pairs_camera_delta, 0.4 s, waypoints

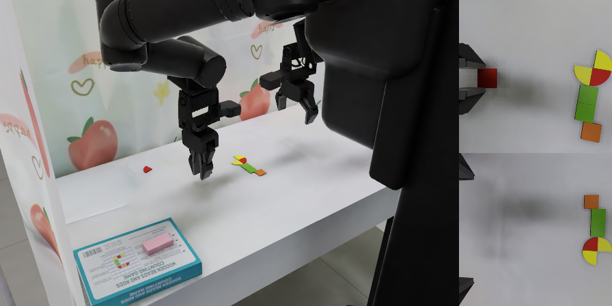R 191 -97 1283, 0 85 52, -60 -42 68, 105. L -74 47 1142, -1 85 52, 70 38 -61, 24. Camera 674, 0 -86 -52

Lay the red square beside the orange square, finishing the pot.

R: position x=+22 y=-7 z=+0 rotation rx=+0.0 ry=+15.5 rz=+9.4 grip=+1 | L: position x=+63 y=+2 z=+13 rotation rx=+0.0 ry=+4.8 rz=+2.2 grip=-5
